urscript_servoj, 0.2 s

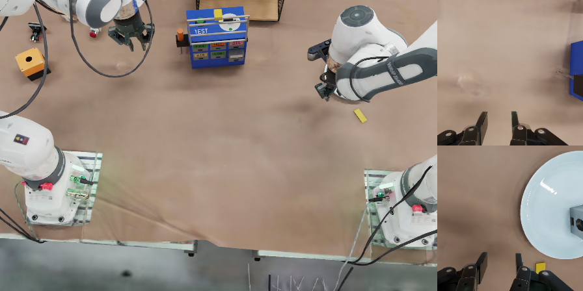R joints 39 -4 -1 -157 -11 146 22, 291 -313 79, -2 -17 -99, 45 -88 14, 37. L joints -13 -5 -16 -147 -4 143 -34, 390 309 142, 0 0 -100, 15 -99 0, 29. Camera -250 19 1061, 34 2 -94, 6 -100 0
servoj([0.6826, -0.0759, -0.0201, -2.7332, -0.1960, 2.5410, 0.3800]) # right
rq_move(141) # right
servoj([-0.2299, -0.0824, -0.2720, -2.5615, -0.0636, 2.4996, -0.5974]) # left
rq_move(165) # left

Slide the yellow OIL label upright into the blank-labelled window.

servoj([0.6163, -0.2333, -0.1894, -2.9314, -0.1117, 2.5944, 0.0102]) # right
rq_move(139) # right
rq_move(164) # left
